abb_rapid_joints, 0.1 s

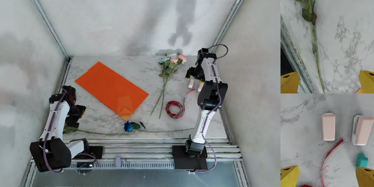R joints -8 124 114 -72 1 9, 447 -385 122, 12 -4 -99, -33 -94 0, 70. L joints 11 66 52 -76 -1 -70, 162 331 125, -1 0 -100, 98 -19 -1, 69. Camera -162 -8 967, 51 -1 -86, -1 -100 1
T_ROB_R: MoveAbsJ [-8.2,124.1,114.2,-72.2,1.4,9.3], vmax, fine, tool0;
T_ROB_R: g_MoveTo 69.9;
T_ROB_L: MoveAbsJ [11.0,66.3,51.8,-75.9,-0.6,-69.8], vmax, fine, tool0;
T_ROB_L: g_MoveTo 69.3;

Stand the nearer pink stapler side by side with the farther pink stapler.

T_ROB_R: MoveAbsJ [-8.1,120.9,112.6,-74.4,1.6,9.5], vmax, fine, tool0;
T_ROB_R: g_MoveTo 70.1;
T_ROB_L: g_MoveTo 69.6;
